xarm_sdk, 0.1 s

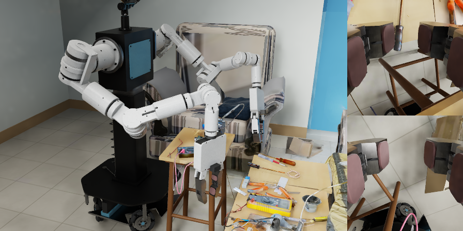R 592 -333 72, -1 0 -100, -41 -91 1, 59. L 683 189 141, 20 -39 -90, -11 -92 38, 40. Base. Camera 1049 -1661 956, -40 85 -34, 91 42 0
right.set_servo_cartesian([591.8, -332.6, 72.0, 179.6, 0.2, -24.2])
right.set_gripper_position(497)
left.set_servo_cartesian([682.5, 189.5, 141.1, 157.3, -13.0, -1.3])
left.set_gripper_position(336)
base.move(0.0, 0.0, 0.0)

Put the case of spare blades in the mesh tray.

right.set_servo_cartesian([591.6, -332.5, 71.8, 179.6, 0.3, -24.2])
right.set_gripper_position(528)
left.set_servo_cartesian([682.6, 189.6, 141.1, 157.3, -13.0, -1.3])
left.set_gripper_position(334)
base.move(-0.7, -1.6, 1.1)
